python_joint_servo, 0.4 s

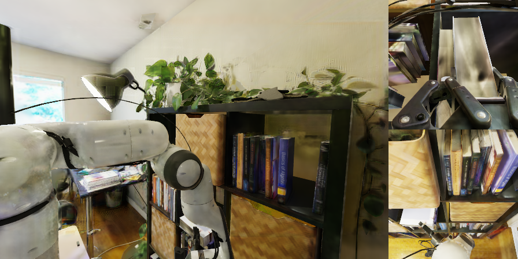R joints -15 86 -2 -90 117 89 -86, 589 75 54, 67 74 2, 0 -2 100, 53. Camera 16 -450 653, 72 69 -7, 69 -73 2
arm.servo_j([-0.266, 1.494, -0.028, -1.573, 2.044, 1.557, -1.500])
arm.gripper.move(0.053)

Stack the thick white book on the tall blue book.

arm.servo_j([-0.244, 1.529, -0.012, -1.448, 2.087, 1.641, -1.446])
arm.gripper.move(0.013)
